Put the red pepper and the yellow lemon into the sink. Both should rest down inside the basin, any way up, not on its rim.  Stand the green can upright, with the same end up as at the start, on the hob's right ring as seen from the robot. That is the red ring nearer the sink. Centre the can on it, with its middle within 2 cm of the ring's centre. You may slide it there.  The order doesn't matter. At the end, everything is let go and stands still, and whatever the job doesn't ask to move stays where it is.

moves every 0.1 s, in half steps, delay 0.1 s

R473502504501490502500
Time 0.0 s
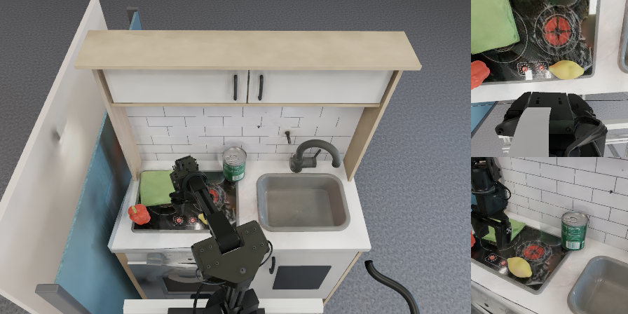C552 R479688357503600494400503504052

R444504507501482502500
R426508510501476502500
R420510507501474502500
R420508507502476503500
R446504503501484504500
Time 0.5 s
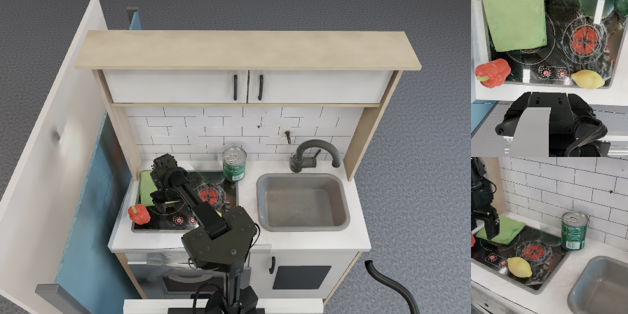C552 R464689360503600496401503487052

R446506503500484503500
R439506506501482504500
R438508502500480503500
R447506501500484503500
R464504498500490503500
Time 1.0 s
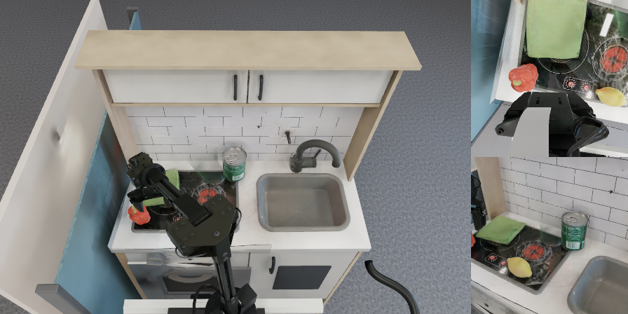C552 R452691363502600497404501473052

R471502496498492501500
R472500498500492503500
R472502498500492503500
R475502496498492501500
R478502496498494501500
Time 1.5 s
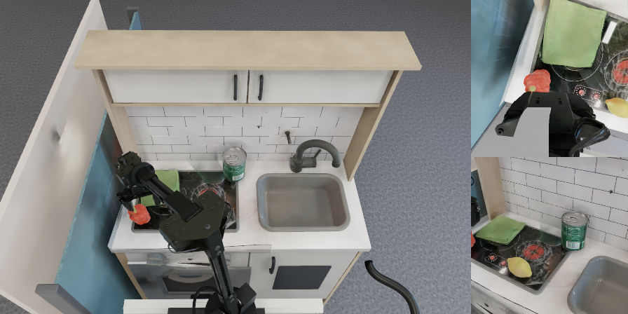C552 R446691364501600498406500467052

R478502496498494501500
R479502495
R479502495498494501500
R485500493
R491502491
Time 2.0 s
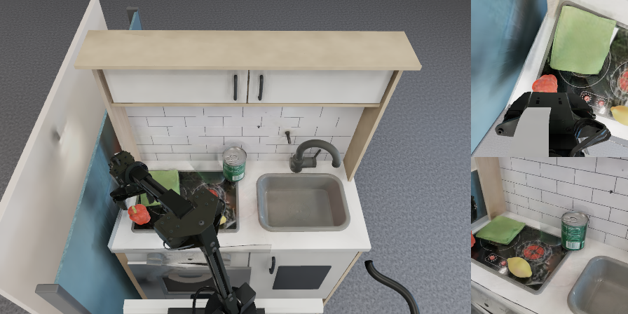C552 R443692365500600499407500463052

R493500493
R493500493
R494500492
R494500492
R497500495
hold
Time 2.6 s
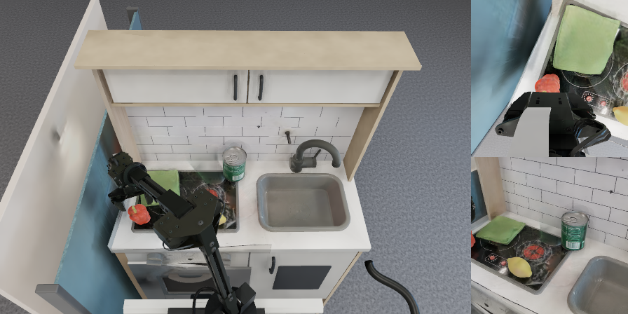C552 R442692364499600499407499463052

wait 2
R498518497
R499532496
R503526498
R502526496
R500526497
R502528496
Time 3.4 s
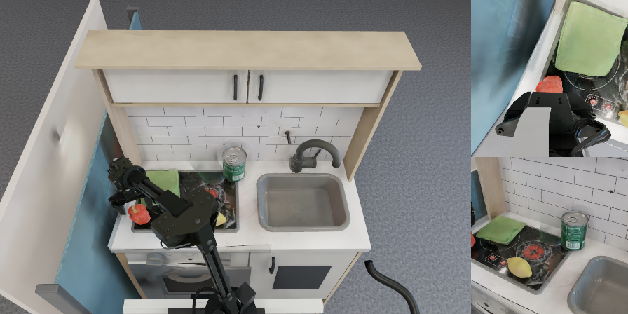C552 R441697364499600499407499462052

R503520498
R503516498
R503518498
R503520498
R502520499
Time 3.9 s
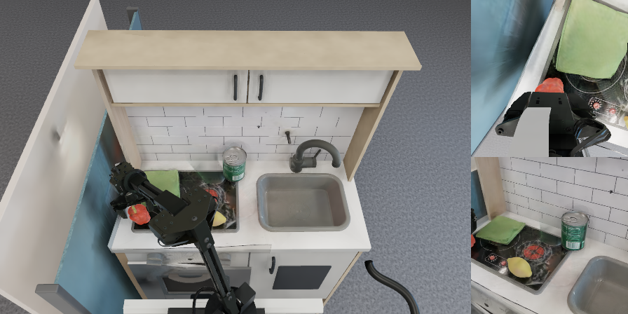C552 R441700363499600499407499462052

R502518499
R503512498499502498494
R503506498499500498494
R503504498500500500488
R502504499500500500488
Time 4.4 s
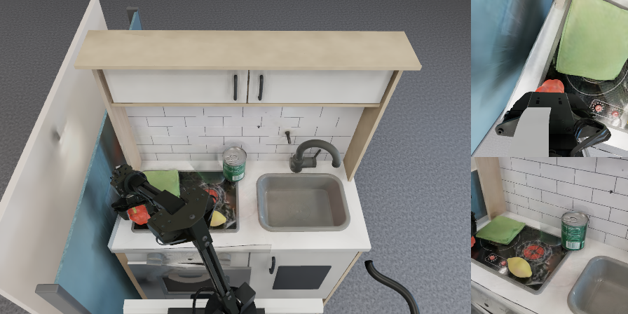C552 R441702363499600498407499462046

R503504500500500500488
R503504498499502498488
R502502499499500498488
R502502499500500500494
R502504499500500500494
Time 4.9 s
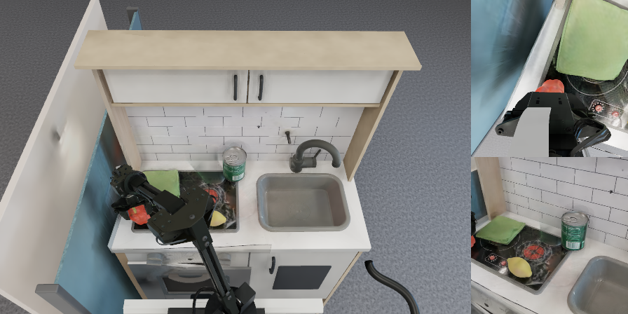C552 R441702363499600498407499462042

R503502500500500500494
R501500502500500500504
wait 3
R504474499
R507446500
R534446503500498500500
R555446513505496504500
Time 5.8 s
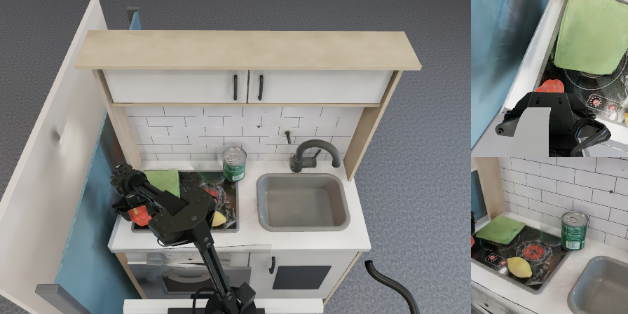C552 R443698362500600497408499460042

R566454515
R577470517503502500500
R576480515
R579484515503500500500
R554484511
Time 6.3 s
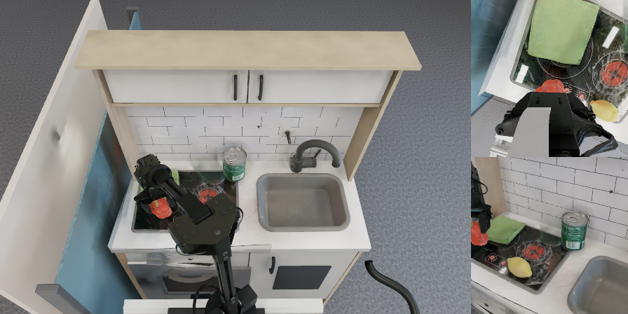C552 R460693364500600496410498457042

R554486511
R568488513
R582490516503500500500
R555488515
R554488511
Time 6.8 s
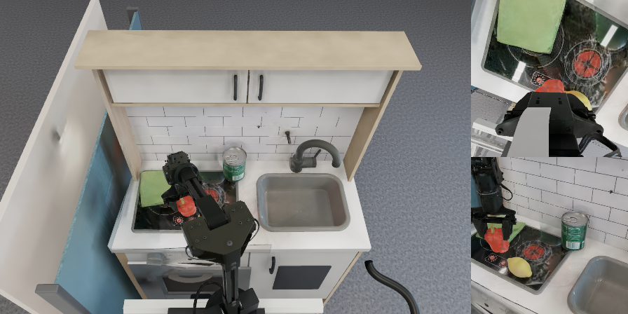C552 R473693365500600495410498457042

R568488513
R582488516
R558490513
R556488510504502499500
R568490511
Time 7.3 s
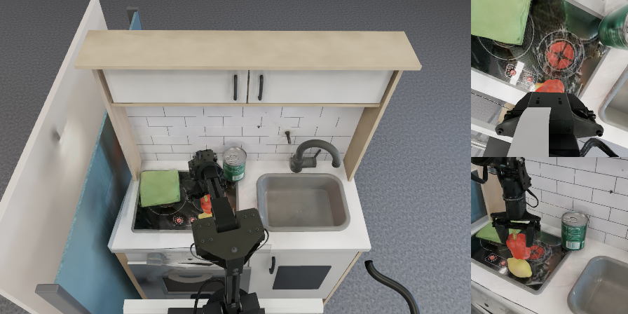C552 R487693367499600495411497455042

R582490513504502499500
R558490510
R558490510
R571488514505498497500
R585488514
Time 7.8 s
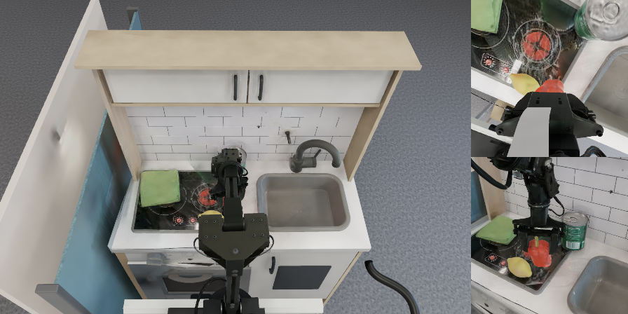C552 R502693368499600495412497453042

R558490510
R558492510
R571492511502498499500
R587492512
R560494509
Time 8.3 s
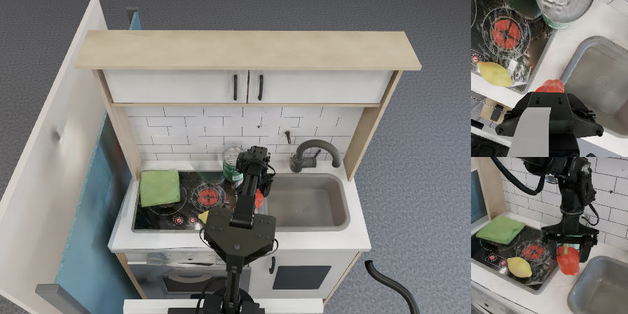C552 R518692370499600498412498452042

R557496509503502498500
R570498510
R585498509502502499500
R561496506
R558506503499502498500
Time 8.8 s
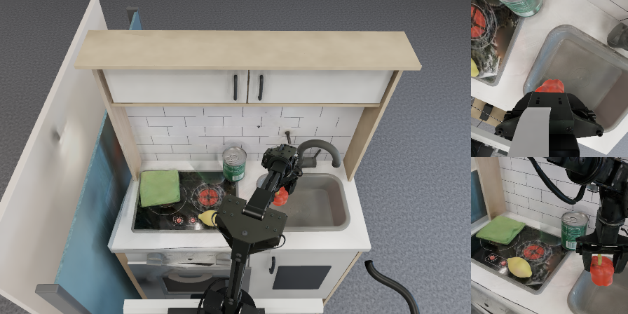C552 R533693372499600499412499453042

R568512506
R581518507500500497500
R556510503
R551518503
R558530506502498499500
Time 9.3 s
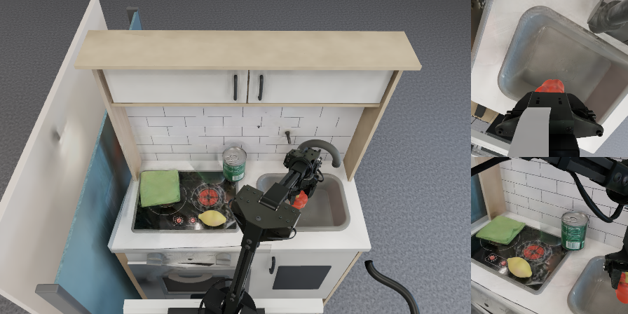C552 R543698373499600497413497451042

R566542507502498499500
R548526503
R540528501
R538534505502498496500
R537538504
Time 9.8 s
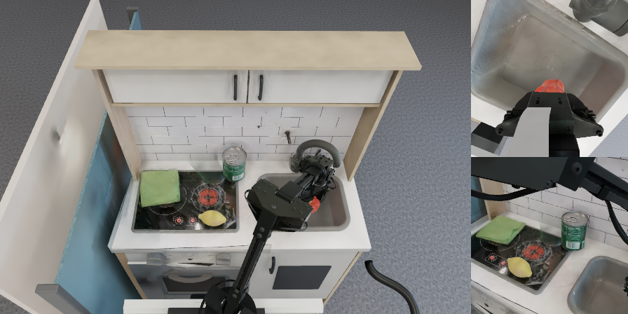C552 R554708374499600497414498448042

R534530500500500500500
R528518502
R521514502
R516514501
R514512502
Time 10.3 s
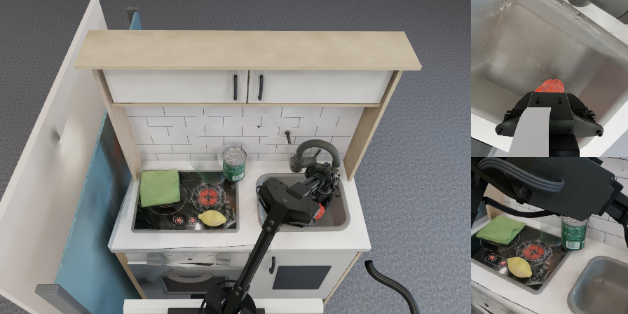C552 R557716374499600496415497448042

R514510502502498496500
R513508501
R513508501
R512510499
R512504499
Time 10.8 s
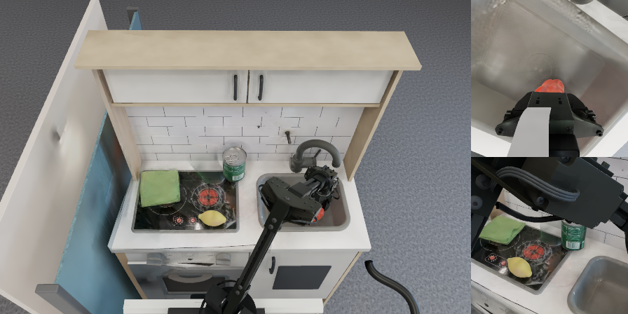C552 R558719375500600497415498447042

R513498501
R512498499
R510500500
R513498501
R509500499
R506500498
hold
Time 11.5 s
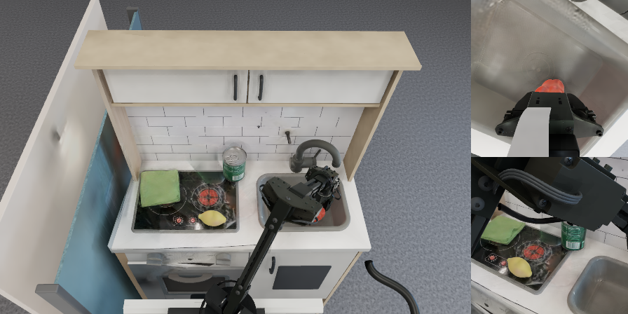C552 R559719375500600498415499447042

hold
hold
R501500502500500500514
R500500500500500500511
R499500498500500500507
R500496503
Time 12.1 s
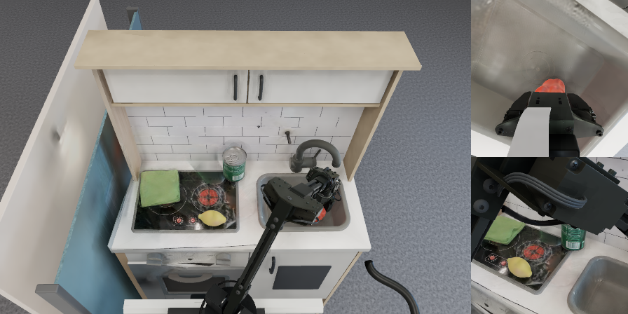C552 R559720374500600497415498448051

R500494503
R500494503
R498470501
R498442501
R491420501502490499500
R482412503502482499500
R462426498502472499500
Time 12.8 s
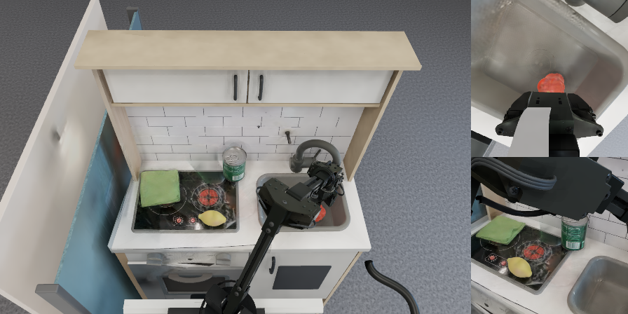C552 R559710373499600497417498445051

R442442494503464498500
R424464492500466500500
R418480491497468500500
R428488492500474500500
R430490490500476500500
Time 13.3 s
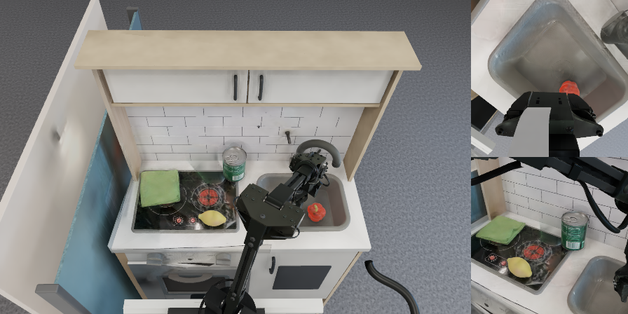C552 R543700371500600498435498424051

R426492488499474498500
R422494489502474499500
R447494493502482499500
R447494493502484499500
R434498490502480499500
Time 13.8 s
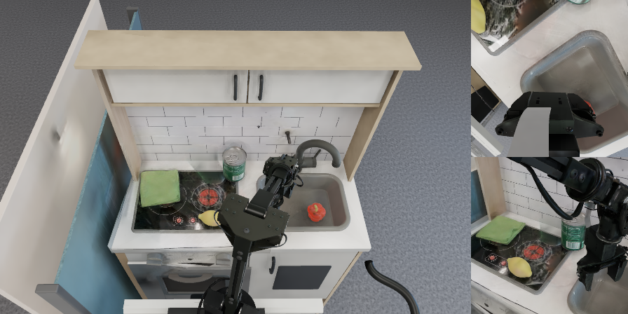C552 R530699369500600498447498415051

R420496490502476499500
R445494495502484499500
R448496492500486500500
R436498489500482500500
R420496487502478499500
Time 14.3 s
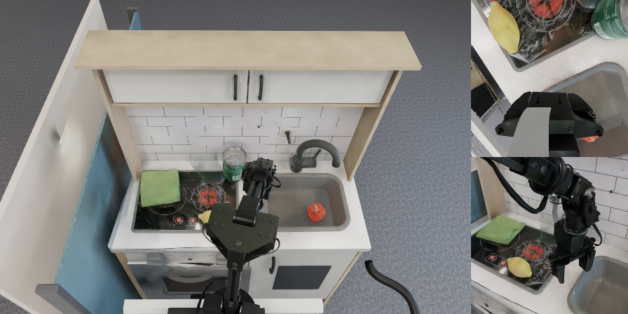C552 R516699366500600498460498408051

R445496492502484499500
R445496492502484499500
R439498489502484499500
R436498489502482499500
R449498490500484500500
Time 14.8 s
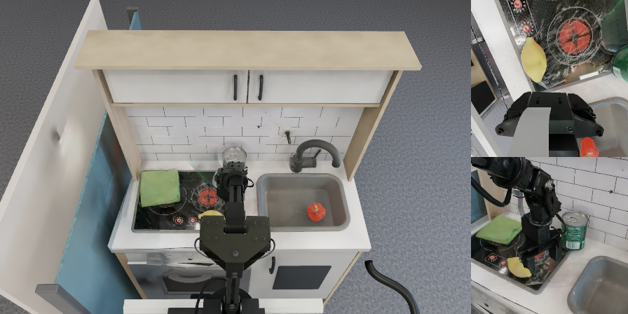C552 R499699364501600498474498403051

R468498493500490500500
R473498492500494500500
R471498491500494500500
R473498492500492500500
R477498494502494499500
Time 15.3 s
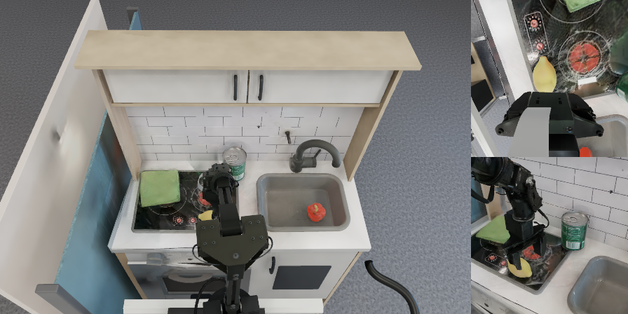C552 R493699363501600498480498402051

R478498493500494500500
R481498494
R481498494500494500500
R479498495
R484498494
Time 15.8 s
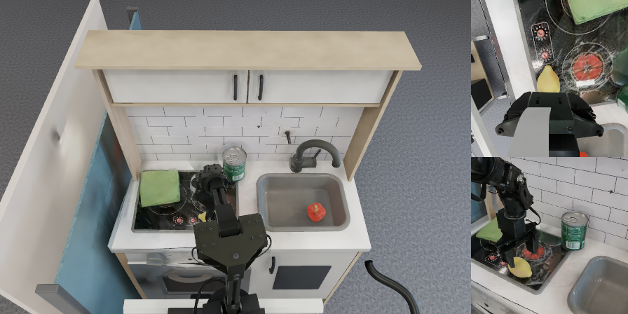C552 R489698362502600498485499401051

R491498494
R495498496
R495498496
R495498496
R496498498
R498500497
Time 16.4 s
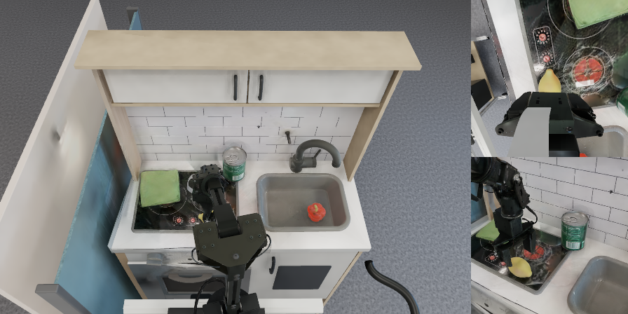C552 R488698362501600499485499401051

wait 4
R500514500
R498530501
R498526501
R500526500
R502526499
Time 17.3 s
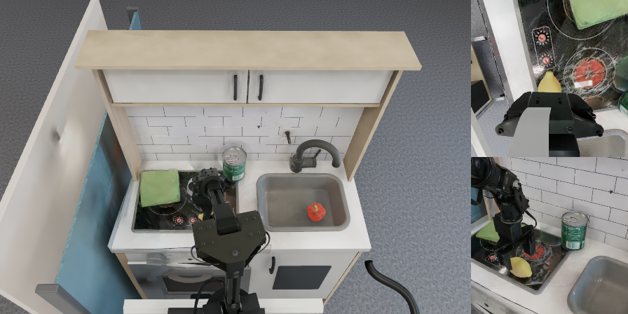C552 R488702362501600501485501401051

R502526499
R500520497
R500518497
R500520500
R500522500
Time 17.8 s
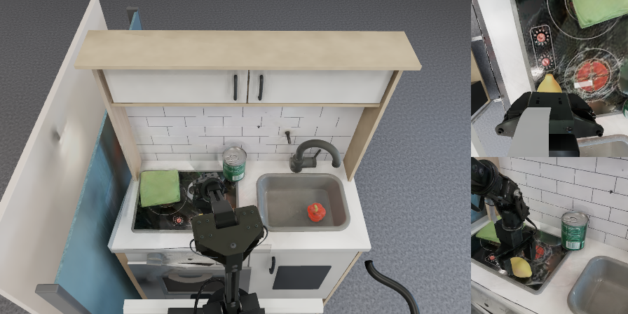C552 R488705362501600500485501401051

R500522497
R500516497
R502510499497498500494
R500508497499498498494
R500506500499500498488
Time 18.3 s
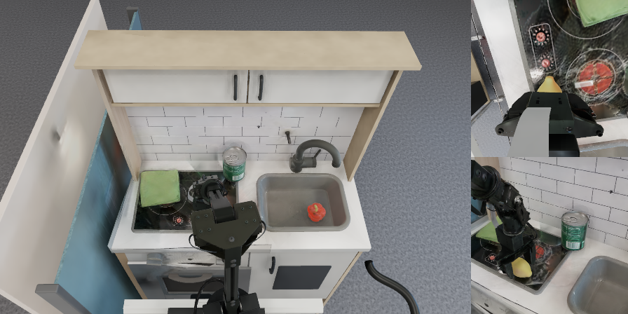C552 R488708362502600500485500401046

R502506499497500500488
R502506499497500500488
R500504500500500500488
R500504500500500500488
R500502500500500500488
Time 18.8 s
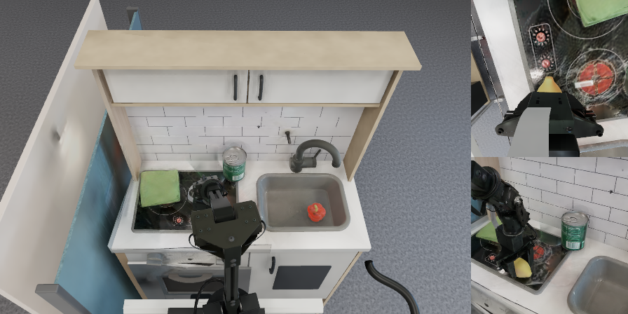C552 R488708362502600500485500401036

R502502499500500500494
R502502499500500500494
R500502500500500500494
R500502500500500500504
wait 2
R503478500
R506452501
R529446514500512500500
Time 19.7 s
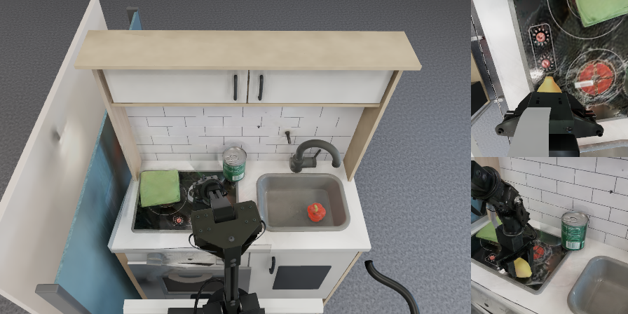C552 R488707361502600498485498401036

R551448528506522501500
R548462523506520501500
R554476521506522501500
R564480526506524501500
R566482525504526499500
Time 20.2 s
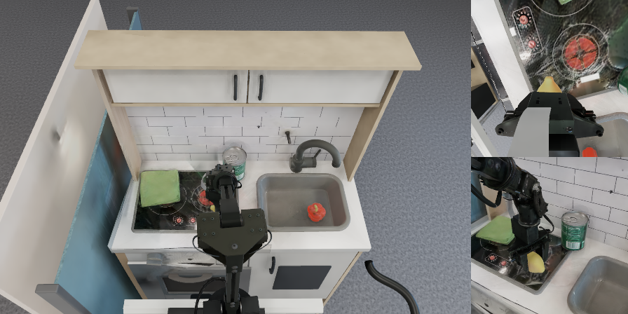C552 R497701365501600498471498404036

R569488522502526499500
R572494523500524500500
R577496522500524500500
R574506522500522500500
R572514523502522499500
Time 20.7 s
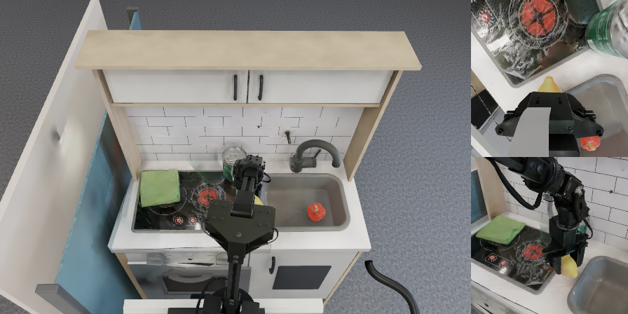C552 R515701372501600499451499413036

R568514523502520499500
R563524520502518499500
R561534521503516498500
R559538518502516499500
R550540516502514499500
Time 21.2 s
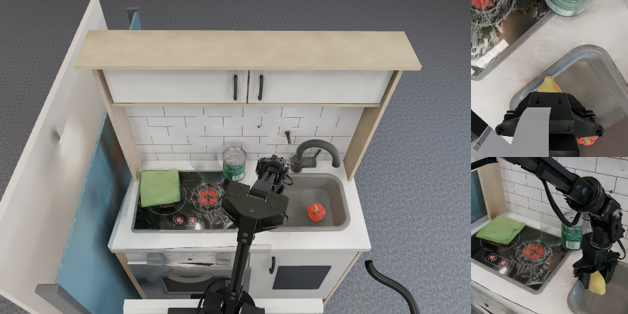C552 R529711376500600497438498421036

R537538511502510499500
R530532508502510499500
R525524507502508499500
R522516507502506499500
R516510506
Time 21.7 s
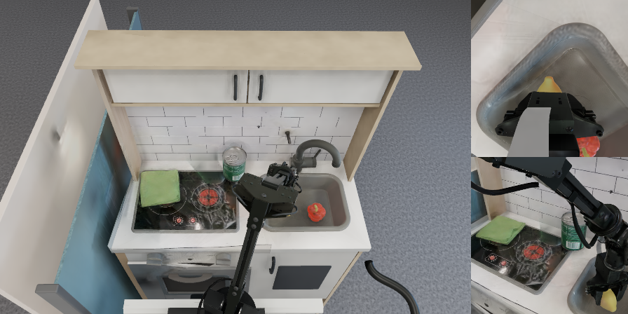C552 R535721377500600496434497425036

R513506505
R512504506503504500500
R509504506
R510504508503504498500
R511506505503504498500
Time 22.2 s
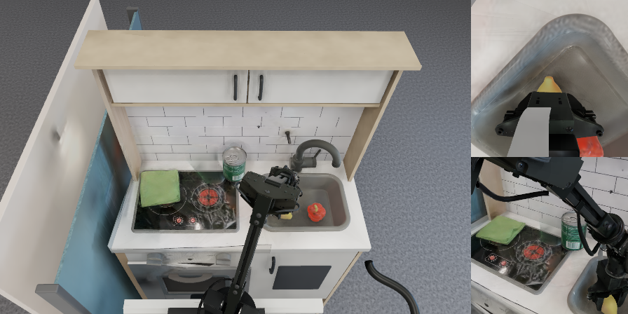C552 R535725378500600496434497425036

R511502505
R508498504
R510498503
R508498501
R508498501
R510498503
R507498503
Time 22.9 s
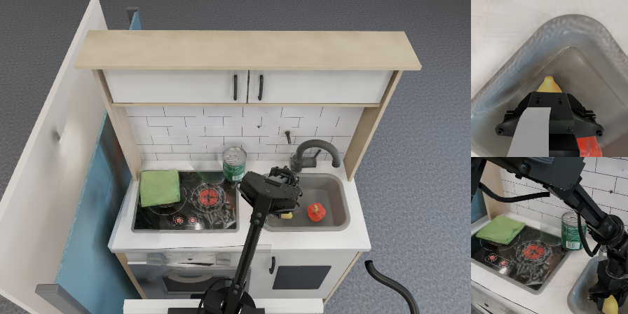C552 R536725378501600498433499425036

R504498499
hold
hold
R502498499500502500517
R502500499500502500517
R502500499500500500511
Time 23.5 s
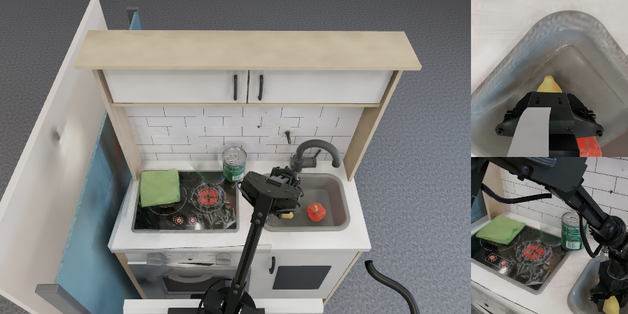C552 R537726378501600497432498427050

R498496504
R495494503
R498496504
R498496504
R498470501
R498444501
R492418510506504501500
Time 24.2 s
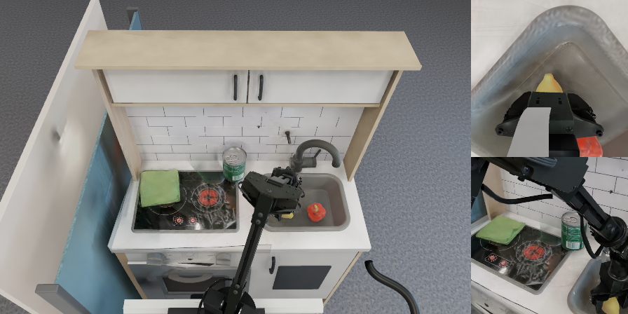C552 R537722378500600497432498427051

R485404518510508503500
R470400531518516505500
R454400542526522509500
R441408548529520509500
R440414550529520509500
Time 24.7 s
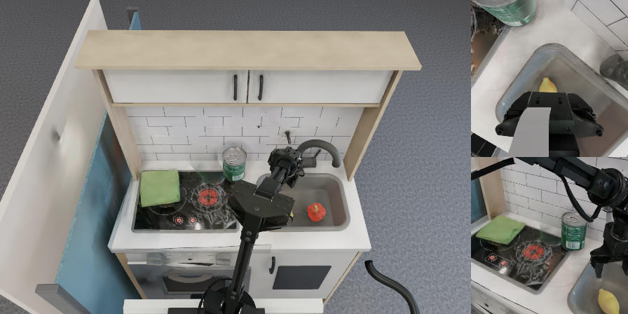C552 R531699385496599513420505440051

R442434546527520510500
R444452542527522510500
R450468537527522510500
R454476532527520510500
R455482529525522512500
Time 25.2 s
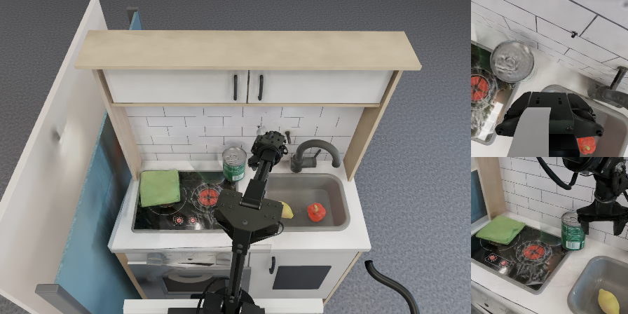C552 R519688396493592537408509461051

R453488528525522512500
R452492529525522512500
R452494526522520511500
R468496513512510506500
R472496512511508505500
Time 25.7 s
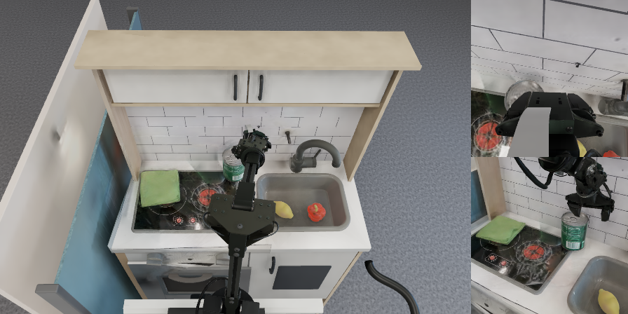C552 R510686403495583556402506482051

R474498516513512505500
R472500512512508504500
R476502507510504503500
R483504504
R485504503503504500500
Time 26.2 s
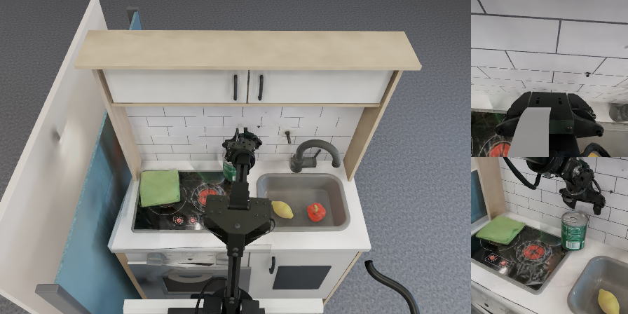C552 R506684406497576565400503492051

R485504506504506502500
R481504508506502501500
R483506507506504501500
R485508503
R486510500
